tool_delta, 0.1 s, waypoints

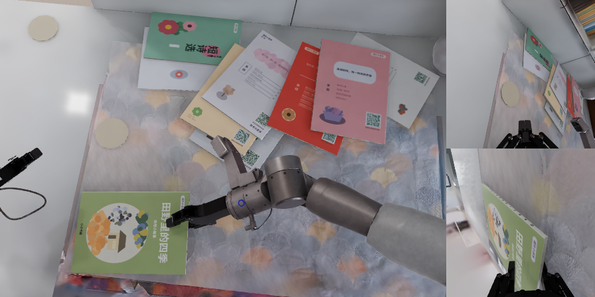R -92 930 166, -81 56 -19, 57 82 -1, 33. L -358 820 281, 50 47 73, 65 -76 5, 0. Camera 962, 0 94 34, 100 0 0

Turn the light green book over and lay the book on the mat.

R498513484498500500501 L500500500499500500500
